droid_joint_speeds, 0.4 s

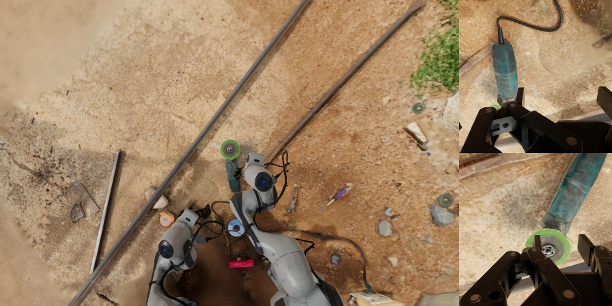R joints 11 4 -12 -128 11 145 -22, 588 -309 205, 22 8 -97, -19 98 4, 48. L joints -31 5 -3 -134 -35 159 6, 491 -41 184, 21 -40 -89, 24 90 -35, 88. Camera 609 -252 1548, 5 -2 -100, -39 -92 0

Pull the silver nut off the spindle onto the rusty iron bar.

[-0.04, 0.53, 0.04, 0.60, 0.09, -0.23, -0.08, 0.45, 0.04, 0.76, -0.20, 0.81, -0.06, -0.09, 0.05, 0.00]
